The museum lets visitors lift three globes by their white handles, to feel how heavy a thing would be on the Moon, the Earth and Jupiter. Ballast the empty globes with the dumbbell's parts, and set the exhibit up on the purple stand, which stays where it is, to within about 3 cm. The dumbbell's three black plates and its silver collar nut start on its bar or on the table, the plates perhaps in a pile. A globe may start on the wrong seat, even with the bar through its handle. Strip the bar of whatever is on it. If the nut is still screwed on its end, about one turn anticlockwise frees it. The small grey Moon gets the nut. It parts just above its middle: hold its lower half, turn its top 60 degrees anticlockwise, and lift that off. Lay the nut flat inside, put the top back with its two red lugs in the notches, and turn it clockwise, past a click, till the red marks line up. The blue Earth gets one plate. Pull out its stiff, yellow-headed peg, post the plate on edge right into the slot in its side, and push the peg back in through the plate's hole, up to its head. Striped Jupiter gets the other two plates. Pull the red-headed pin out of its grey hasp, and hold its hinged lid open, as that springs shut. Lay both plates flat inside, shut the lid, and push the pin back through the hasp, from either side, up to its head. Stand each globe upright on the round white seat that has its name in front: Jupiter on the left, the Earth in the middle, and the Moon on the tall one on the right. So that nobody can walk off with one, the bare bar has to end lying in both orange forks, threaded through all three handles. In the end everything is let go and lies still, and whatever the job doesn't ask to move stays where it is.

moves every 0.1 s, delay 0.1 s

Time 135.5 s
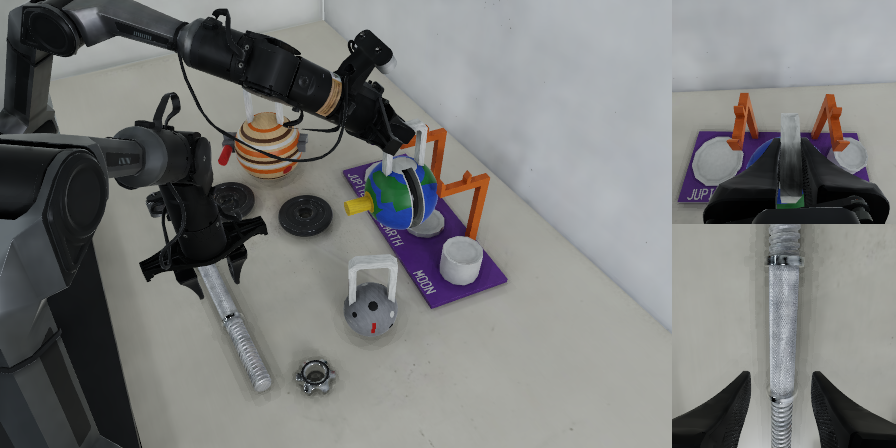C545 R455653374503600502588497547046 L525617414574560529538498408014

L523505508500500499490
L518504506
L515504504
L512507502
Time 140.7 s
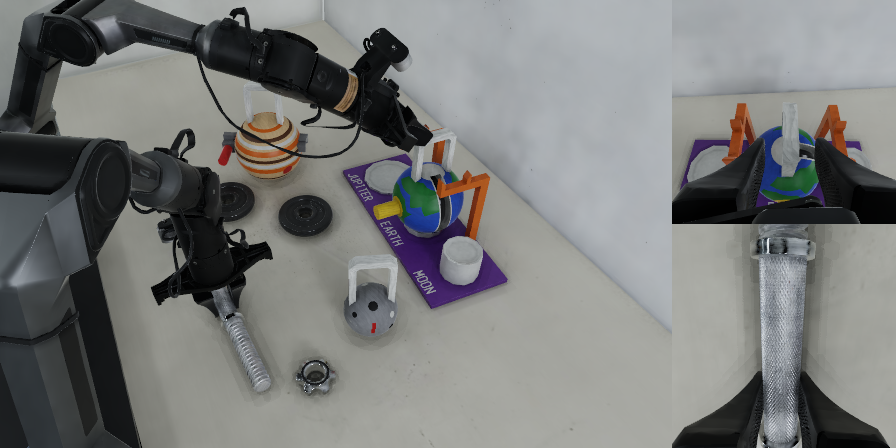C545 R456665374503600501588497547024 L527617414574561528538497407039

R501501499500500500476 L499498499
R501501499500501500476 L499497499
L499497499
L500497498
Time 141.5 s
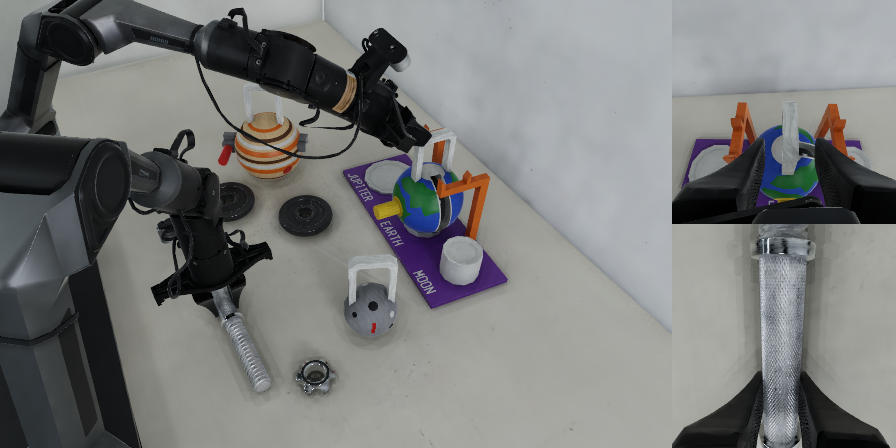C545 R456665374503600502589496546024 L527617414574561529538498407039

R500479503
R500475504502500500490
R500472506503499500490
R500470509505499500490
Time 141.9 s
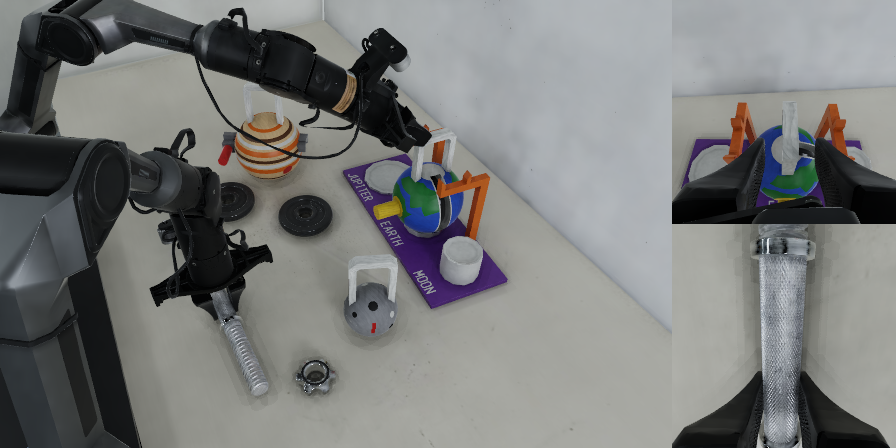C545 R456665371503600499589498545024 L527617414574561529538498407039

R500468512506499499490
R500466516507499499490
R500465518508498499490
R500465519509498499490
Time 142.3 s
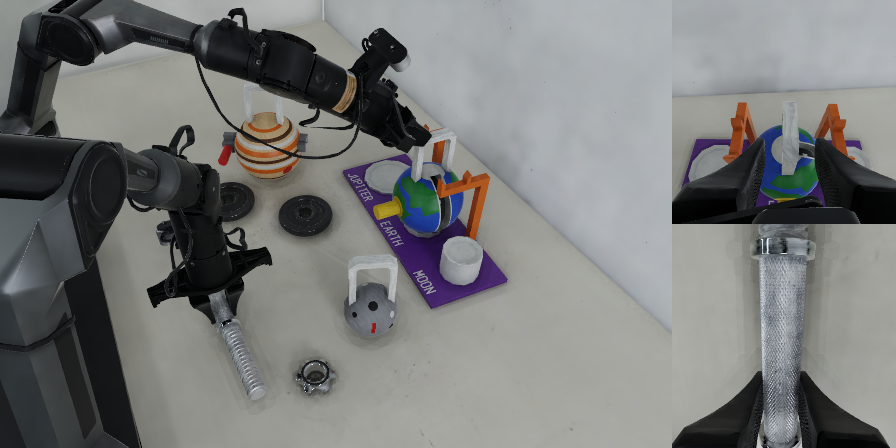C545 R456663369502600495590500544024 L527617414574561529538498407039

R500466520509498499490
R500469520509498499490
R500471520509498499490
R500472520509498499490
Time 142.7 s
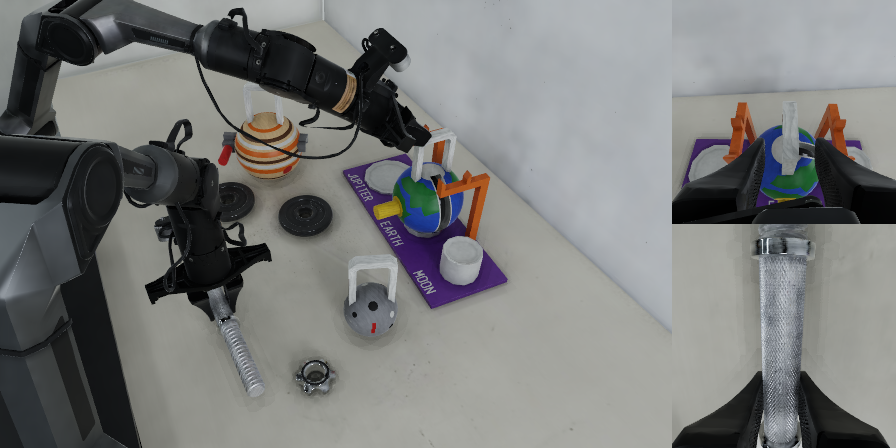C545 R456661369502600495590500544024 L527617414574561529538498407039

R500472520509498499490
R500472520509498499490
R500477519508498499490
R500485513506499500490
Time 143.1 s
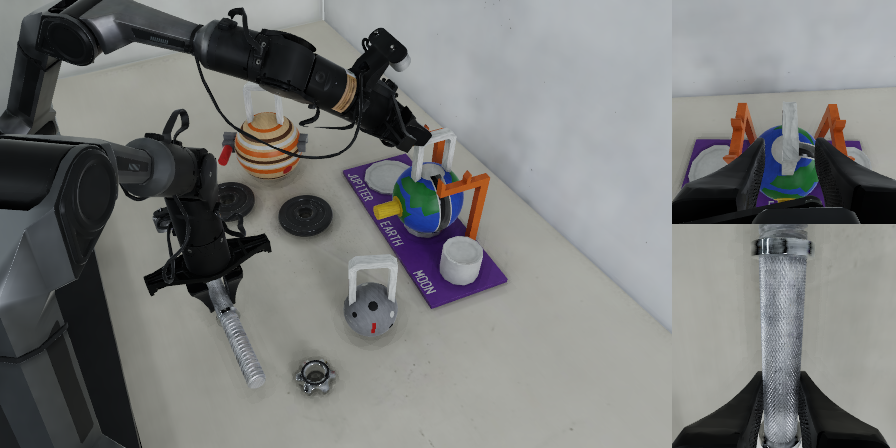C545 R456657371503600498589498545024 L527617414574561529538498407039

R499494506
hold
hold
hold
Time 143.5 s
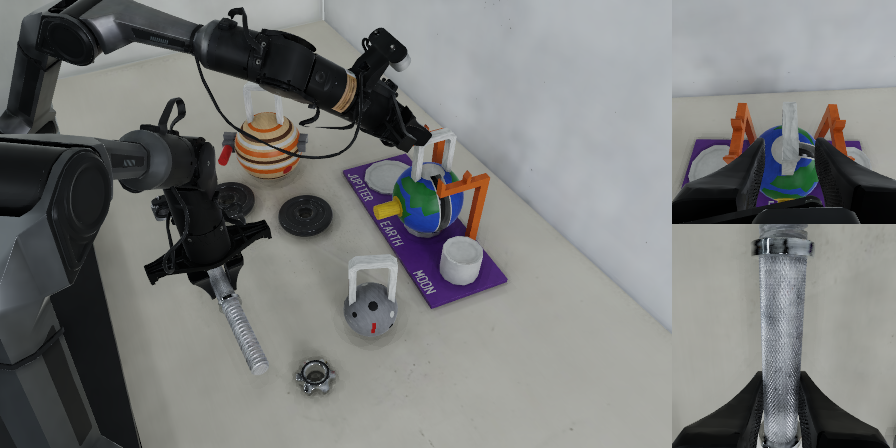C545 R457654373503600502589496546024 L527617414574561529538498407039

R511492496500500499490
R524484493501500497490
R528481491501500496490
R533477490502500495490
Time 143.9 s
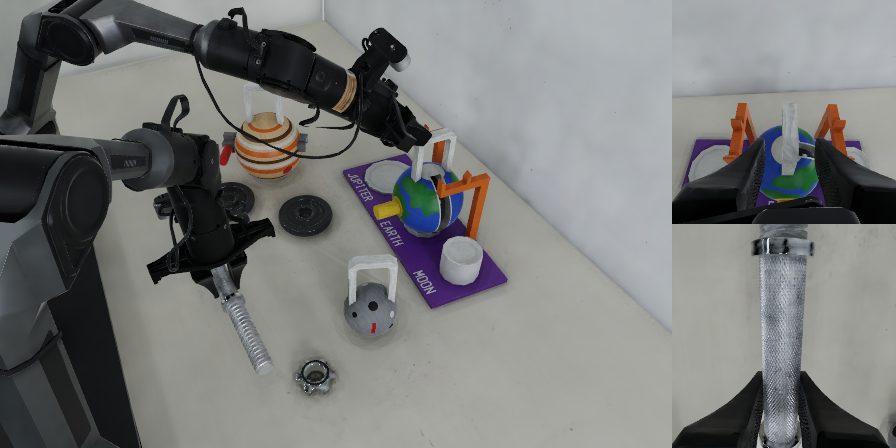C545 R459652372504600502589496546024 L527617414574561529538498407039

R536476490502500494490
R533477491501499495490
R534476491501499494490
R536475491502499493490
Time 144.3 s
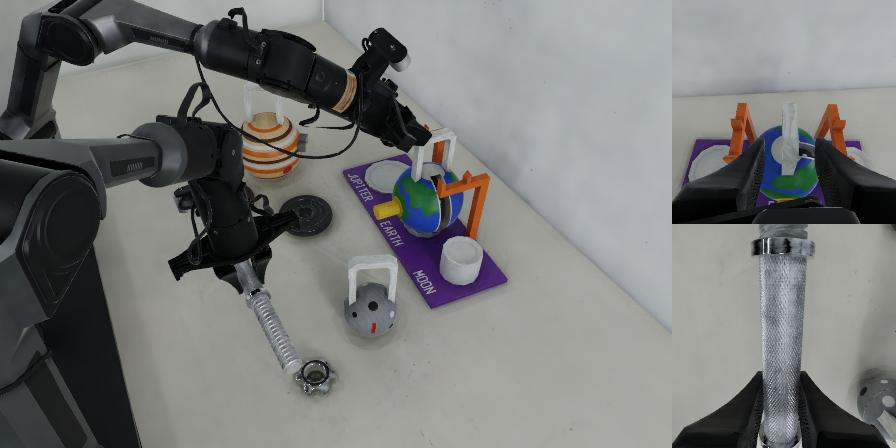C545 R470644368508600504589491545024 L527617414574561529538498407039

R533477491502499493490
R535476490502500492490
R537475490502500492490
R534476491502500492490
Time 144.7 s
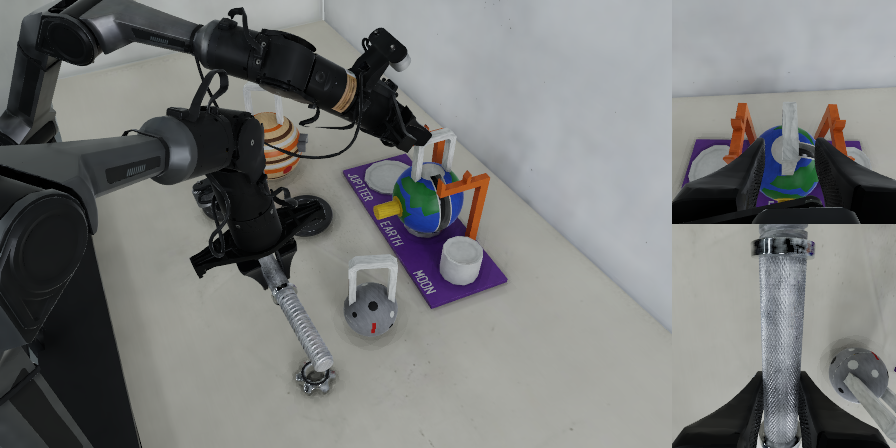C545 R480637364513599505588486545024 L527617414574561529538498407039

R536475490502500491490
R538474489502500490490
R536476490502500490490
R538475490502501489490
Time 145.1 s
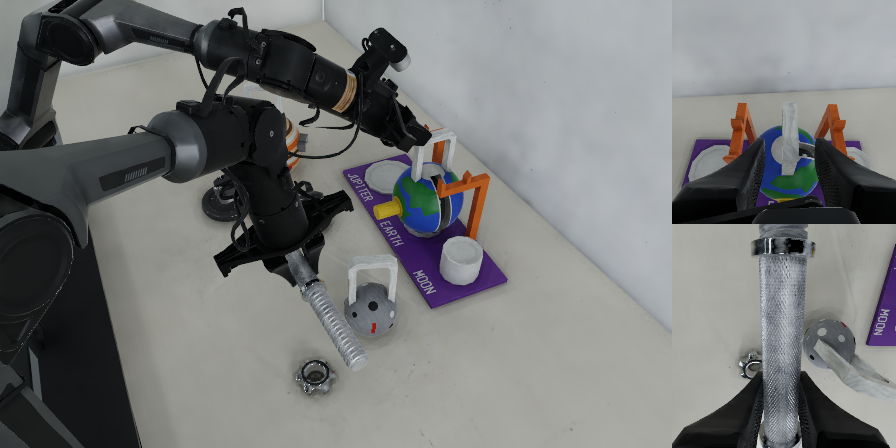C545 R488631361519598506587480545024 L527617414574561529538498407039

R541474490503501488490
R538476491503501489490
R541476491503502488490 L497499503498506499500
R545477491502502486490 L494498507495511499500
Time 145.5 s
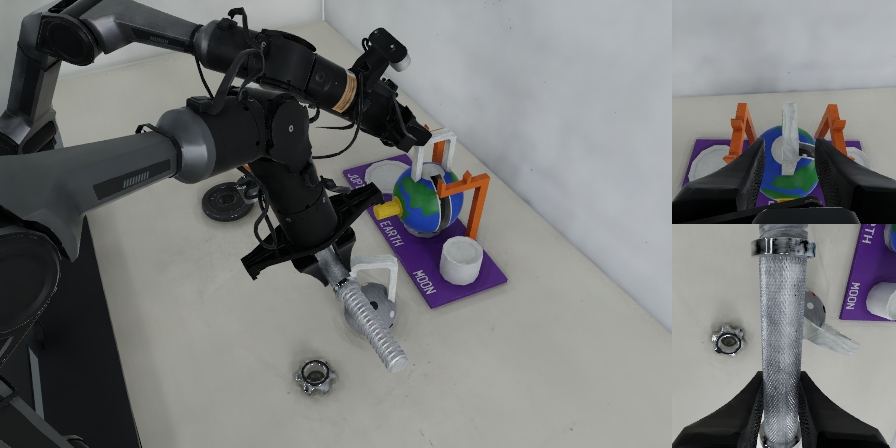C545 R498626357526596507586473544024 L527616414574561528537498407039

R542479493502502487490 L494498507494513498500
R546480494503501486490 L493503510493514497500
R550481495504501485490 L490508510492515496500
R547483497504501486490 L491509508493514496500
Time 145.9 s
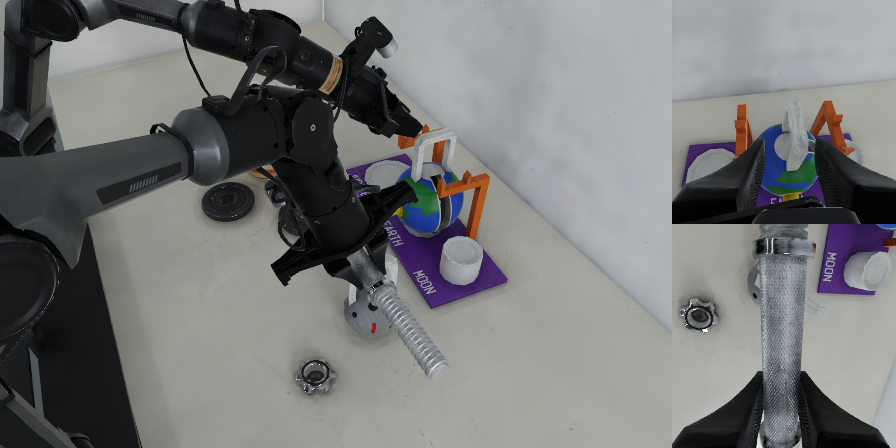C545 R510621351536593506584465542024 L523616417579560513522491403039

R551486498504502486490 L489511508494512493500
R554488498503502486490 L487512508495511491500
R550490500503501486490 L488512506496509491500
R552489502505502486490 L487513504498506489500
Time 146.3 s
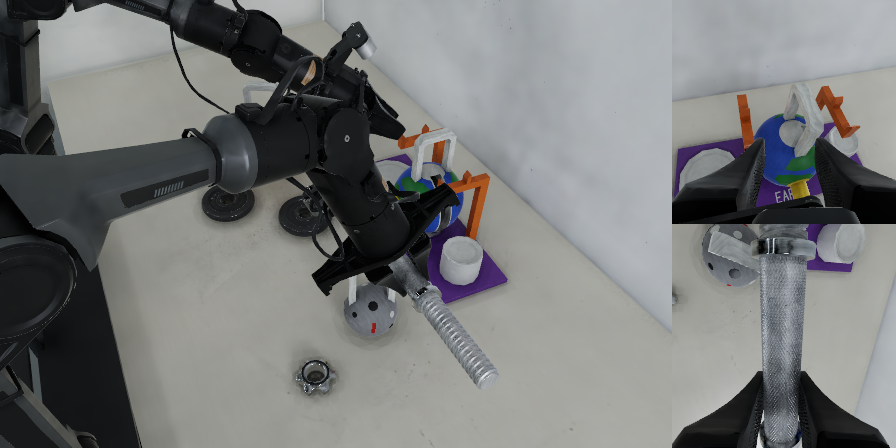C545 R520621349542591505582460540024 L519619420583556500511485402039

R555487504507502486490 L487512502498504489500
R544486506507501488490 L489509503500500490500
R538485507506501488490 L491507505501498491500
R541480510508501488490 L487509503503495490500
